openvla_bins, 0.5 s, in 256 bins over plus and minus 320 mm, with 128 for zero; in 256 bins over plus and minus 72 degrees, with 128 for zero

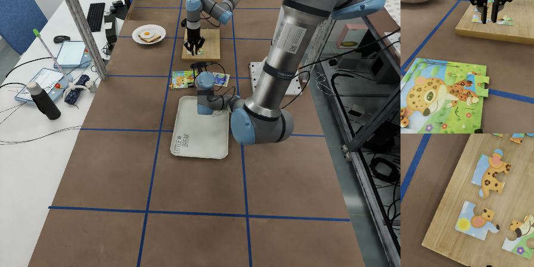R -36 -494 1506, 1 58 81, 92 -32 22, 21. L -17 -277 1392, -15 -13 98, 98 -18 12, 0. Camera 984, -1 -59 -81

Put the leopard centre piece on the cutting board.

105 169 99 127 88 72 152 128 128 128 128 128 128 0
